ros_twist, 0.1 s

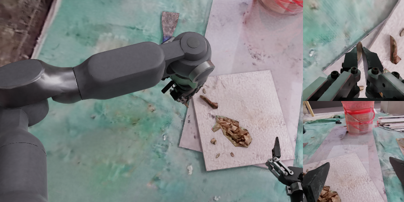R 417 -216 193, 95 14 -26, 15 -99 0, 88. L 487 77 78, 4 -4 -100, 77 -63 6, 9. Camera 93 59 1028, 36 11 -93, 30 -96 0

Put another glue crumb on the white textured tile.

right_twist: {linear: {x: 0.000, y: 0.000, z: 0.000}, angular: {x: 0.00, y: 0.00, z: 0.00}}
right_gripper: {position: 0.088}
left_twist: {linear: {x: 0.087, y: -0.103, z: -0.031}, angular: {x: 0.00, y: 0.00, z: 0.00}}
left_gripper: {position: 0.000}
